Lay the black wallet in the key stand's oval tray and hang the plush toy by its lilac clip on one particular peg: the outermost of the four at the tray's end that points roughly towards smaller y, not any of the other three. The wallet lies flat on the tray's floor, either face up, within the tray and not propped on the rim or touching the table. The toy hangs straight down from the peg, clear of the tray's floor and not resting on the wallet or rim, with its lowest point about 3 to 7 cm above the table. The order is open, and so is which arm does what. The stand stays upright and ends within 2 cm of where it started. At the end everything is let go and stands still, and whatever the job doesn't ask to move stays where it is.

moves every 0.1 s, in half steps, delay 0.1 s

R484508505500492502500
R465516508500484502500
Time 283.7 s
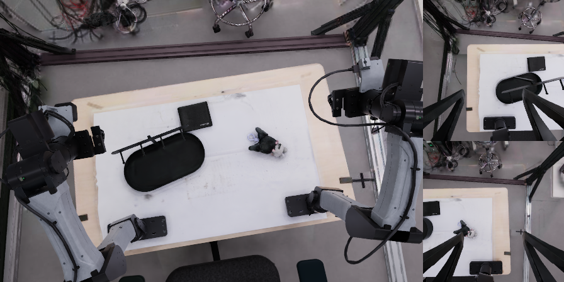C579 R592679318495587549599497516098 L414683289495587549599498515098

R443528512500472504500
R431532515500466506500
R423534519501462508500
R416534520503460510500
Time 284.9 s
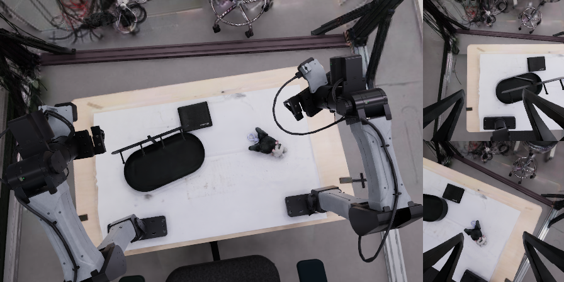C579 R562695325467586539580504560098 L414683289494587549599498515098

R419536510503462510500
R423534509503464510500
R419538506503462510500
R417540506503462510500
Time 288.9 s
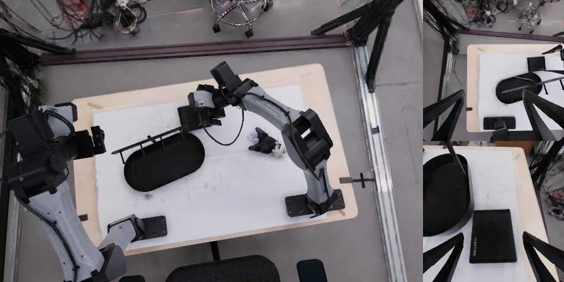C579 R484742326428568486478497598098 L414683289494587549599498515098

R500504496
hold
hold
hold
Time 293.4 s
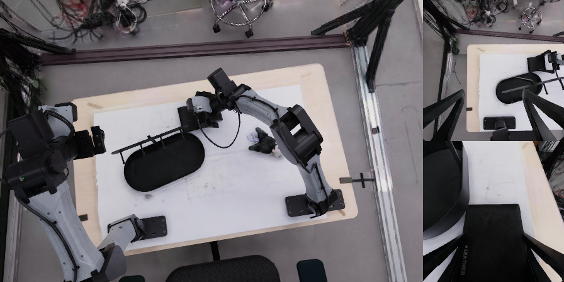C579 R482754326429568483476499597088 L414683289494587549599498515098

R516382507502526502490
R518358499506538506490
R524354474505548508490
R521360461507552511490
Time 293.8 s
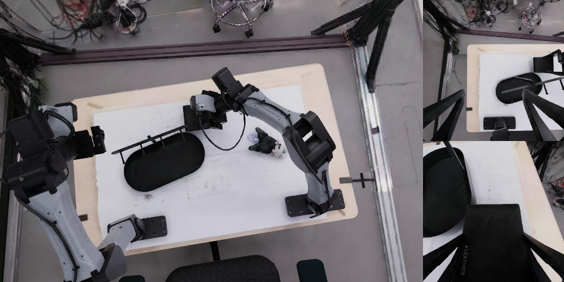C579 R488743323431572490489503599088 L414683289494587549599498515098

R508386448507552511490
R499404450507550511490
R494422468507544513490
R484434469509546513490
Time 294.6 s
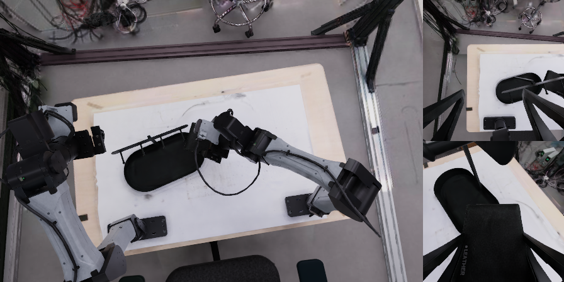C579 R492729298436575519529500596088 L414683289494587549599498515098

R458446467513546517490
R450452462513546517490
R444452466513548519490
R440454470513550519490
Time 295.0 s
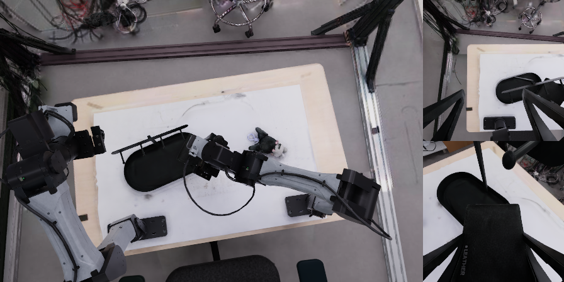C579 R488728286442575531544497590088 L414683289494587549599498515098

R427466477511550519490
R421478482509550517490
R421486482509550517490
R440482494509540515490
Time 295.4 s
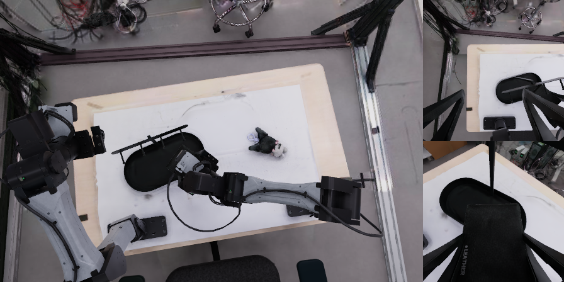C579 R479730276448573544559494580088 L414683289494587549599498515098

R440488500509540517490
R435492506509542517490
R425498505509540515490
R438498502507534515490
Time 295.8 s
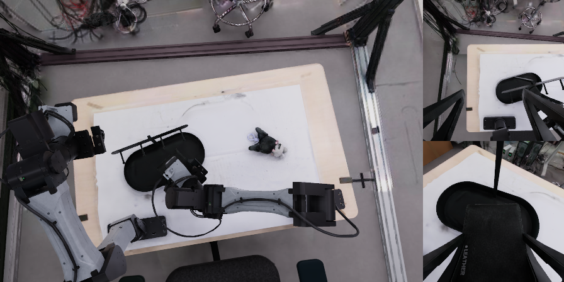C579 R471735273456571554572493569088 L414683289494587549599498515098

R453492511507530513490
R460486523505526512490
R460484529505524512490
R464486528505520510490
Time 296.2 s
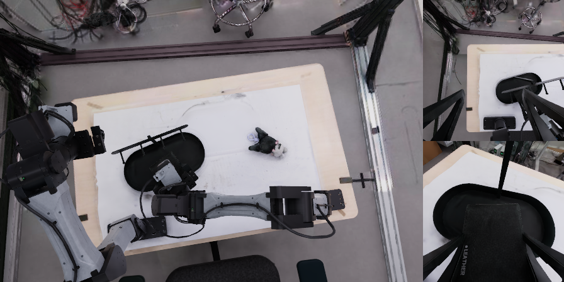C579 R465739271462571559580493560088 L414683289494587549599498515098

R470486524505516510490
R472484522507514509490
R472482524507514509490
R468482524507514511490
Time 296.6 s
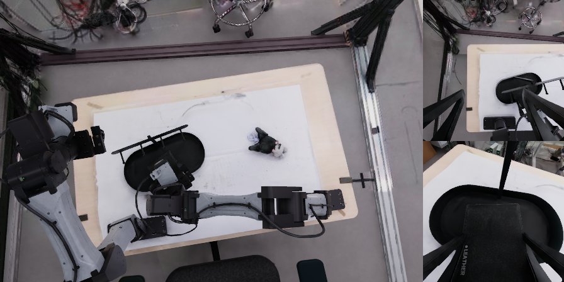C579 R463741272465571561583494555088 L414683289494587549599498515098

R470482526505514510490
R476482524505512508490
R480478523507510509490
R485474521507508509490
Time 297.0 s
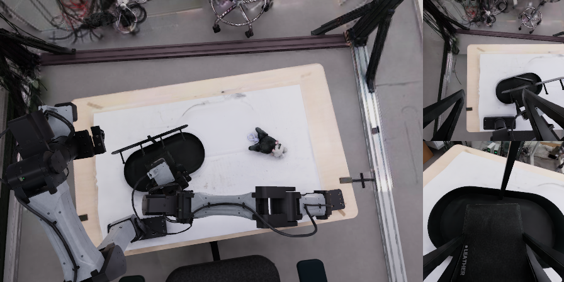C579 R461742272467571562585494552088 L414683289494587549599498515098

R485474521507506509490
R483474521507506509490
R483474519507506509490
R485476517505506508490
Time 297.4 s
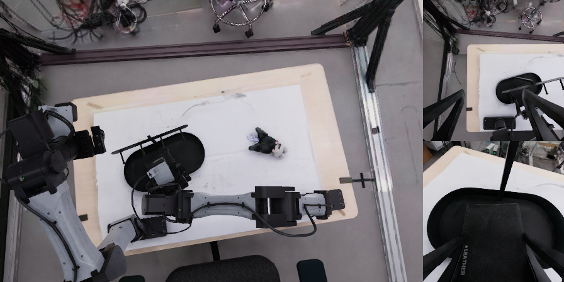C579 R460742273467570563586494551088 L414683289494587549599498515098

R491486511504504504490
R496494506
hold
hold
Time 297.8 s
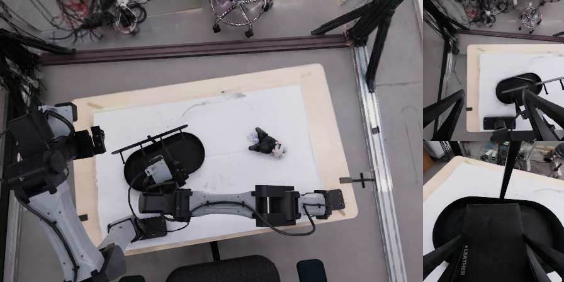C579 R459739275466568565587496549088 L414683289494587549599498515098

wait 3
R495518508
R493536520500502500490
R493534518
R495538512
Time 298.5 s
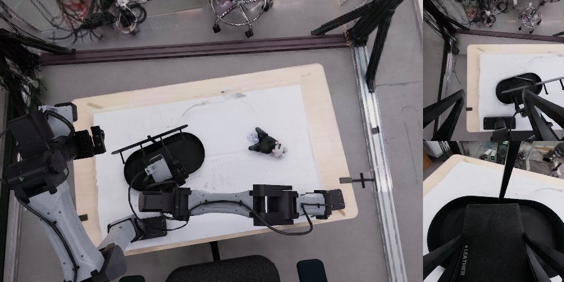C579 R459742277468568566588495548088 L414683289494587549599498515098

R494532504
R494532498
R500532498
R504538498
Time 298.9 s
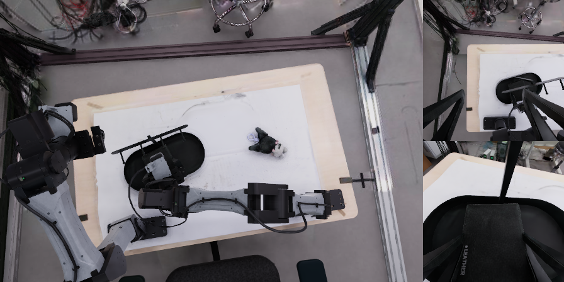C579 R457746278467567566588496547088 L414683289494587549599498515098

R506536498
R506534498
R506534498
R506534498
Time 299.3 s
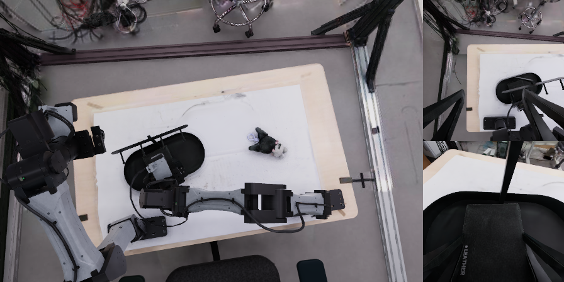C579 R457749278467567566588497547088 L414683289494587549599498515098

R506536498
R508532499
R508524497
R508518499
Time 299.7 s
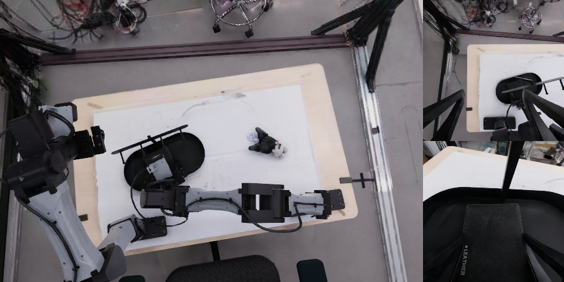C579 R457752278467567566588497547088 L414683289494587549599498515098

R508516499
R508516499
R510516499
R510514497
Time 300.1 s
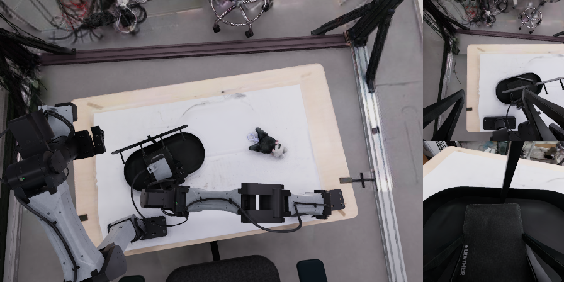C579 R457752278466567566588498547088 L414683289494587549599498515098

R510514497
R512512495498498494490
R512512495499498492490
R512510495499496492490
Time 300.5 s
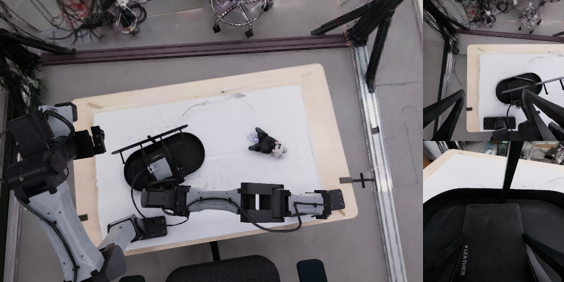C579 R456752278465566567588499547088 L414683289494587549599498515098

R512510495499496492490
R510510495499496492490
R512510495499496490490
R510510495499498490490
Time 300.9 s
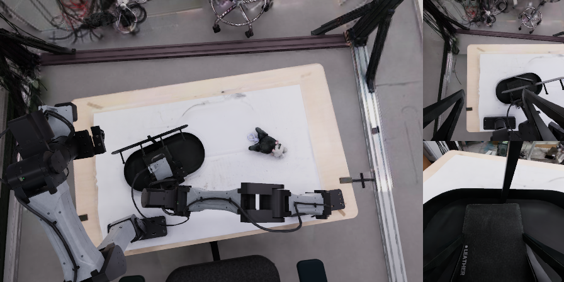C579 R456752278465565567588500547088 L414683289494587549599498515098

R512510497499498492490
R510508497499498492490
R510510497499498492490
R508508497498498494490
R506508498
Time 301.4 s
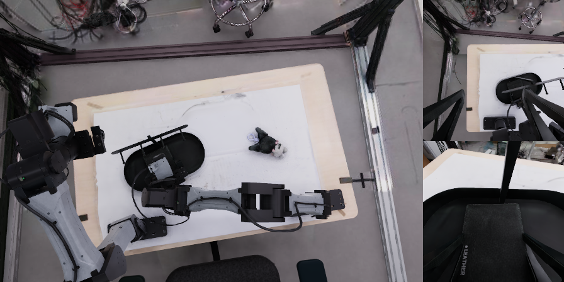C579 R457752279465566566588499547088 L414683289494587549599498515098

R506508498
R506508498
R506508498
R504508498
R504508498
R504508498
R504508498
R504508498
R504508498
R504508498500500496514
R504506498500500496510
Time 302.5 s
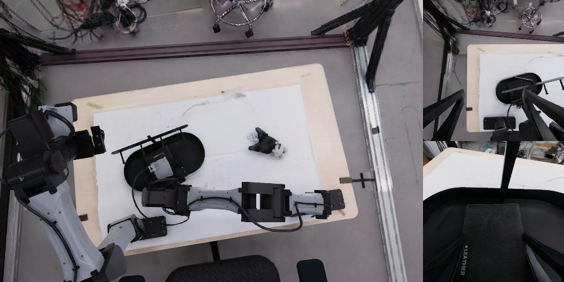C579 R457752279466567566588499547089 L414683289494587549599498515098

R504508498500500496509
R496508496
R496508494
R496508494
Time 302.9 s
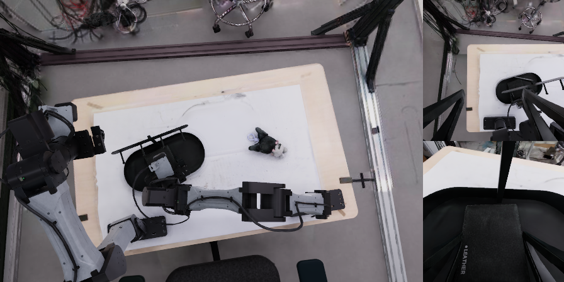C579 R458752279467567566588497547097 L414683289494587549599498515098

R496508494
R496508496
R496508496
R496508496
R496508494
R496508496
R496508496
R496508494
R496508496
R492486495500498504500
R488464495499498510500
R486448495501498514500
R480432495501498518500
R483424479500500522500
R487418461500502526500
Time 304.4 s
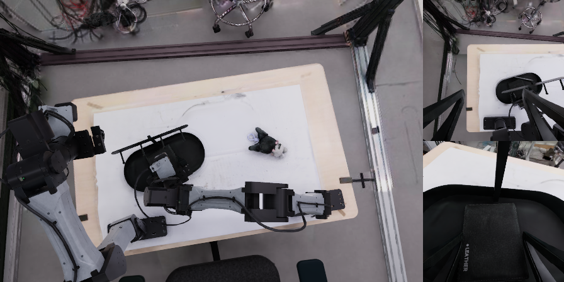C579 R461751279469568566587493549097 L414683289494587549599498515098

R498408446498502526500
R506402438496502526500
R497408452494504528500
R510416473488502525500
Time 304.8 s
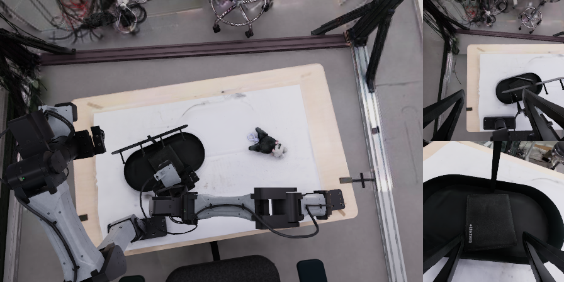C579 R468746271471571565585487552097 L414683289494587549599498515098

R523422490483500521500
R532424496479498519500
R526422504479496519500
R517418517478496523500
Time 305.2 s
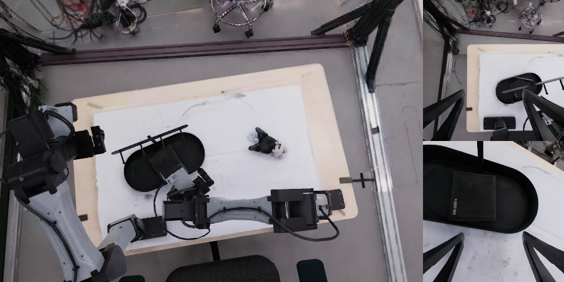C579 R481745268479579558580480557097 L414683289494587549599498515098

R512422523478498523500
R514426527479496521500
R512432527479494521500
R514436529481494519500
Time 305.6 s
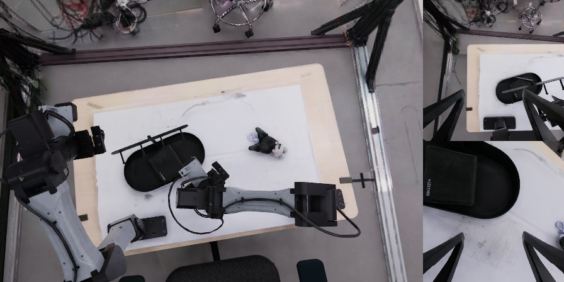C579 R494742271486587547574478563097 L414683289494587549599498515098

R511438537481492519500
R507440543483492519500
R505444548483492519500
R504446552485490519500
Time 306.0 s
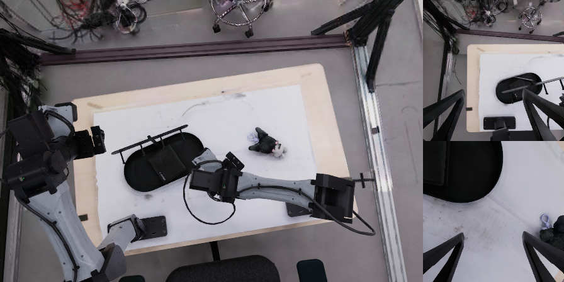C579 R508741276495594533568479570097 L414683289494587549599498515098

R504450558485490519500
R506450563487490517500
R508452563489490517500
R510454563491488517500
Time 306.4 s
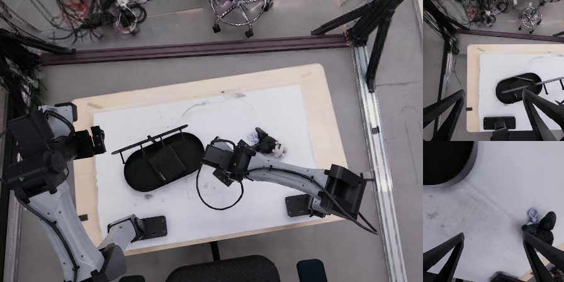C579 R519740283504598518562483576097 L414683289494587549599498515098

R512452565493488518500
R492454560500492522500
R494456558502492522500
R500458562504494522500
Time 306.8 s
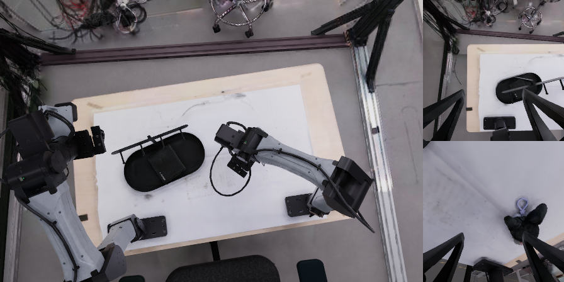C579 R531740288512599505556489582097 L414683289494587549599498515098

R511460569504494522500
R501462566510498523500
R498466560513496521500
R492470556515496521500
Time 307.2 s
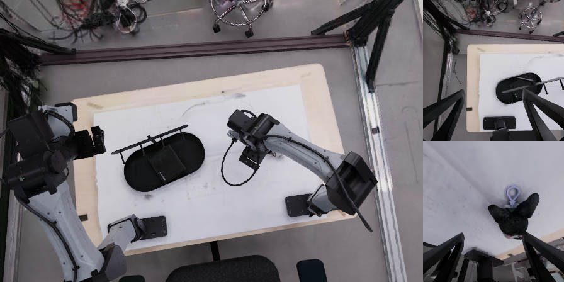C579 R540740292515599495553496585097 L414683289494587549599498515098

R492472556515498521500
R490474557519502521500
R484474557521504521500
R478476555523504522500
